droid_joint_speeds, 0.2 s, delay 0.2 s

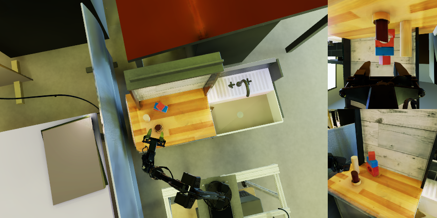R joints 61 31 23 -83 69 144, 294 221 115, 88 -35 -33, 37 93 0, 45. Camera 230 201 1220, 15 -3 -99, -16 -99 0

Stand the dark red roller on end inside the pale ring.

done
